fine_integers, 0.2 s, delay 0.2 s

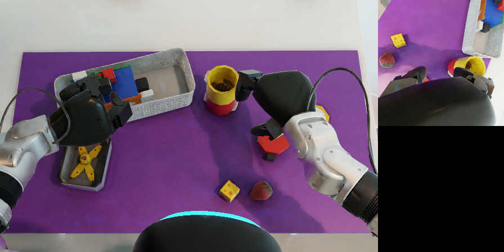R 337 -57 118, -2 50 -87, 83 50 27, 45, tips -31 56 137, -32 109 128, -56 41 57. L 355 197 99, 82 3 -57, 5 -100 3, 35, tips 3 61 132, 5 104 135, 44 42 57. Camera 13 6 855, 37 4 -93, 8 -100 -1
33660,-5662,11831,-13033,-24848,-6511,4497,-3131,5556,13652,-3188,10874,12813,-5637,4053,5678,35468,19710,9945,27806,889,14574,3461,344,6122,13240,531,10353,13512,4351,4228,5720

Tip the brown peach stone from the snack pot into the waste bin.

37747,-5383,12366,-15885,-17851,-10602,7603,-3207,4594,13685,-3415,11683,12841,-5637,4054,5676,34382,19298,11318,27590,895,14754,4121,342,6129,13239,525,10320,13505,4350,4229,5713
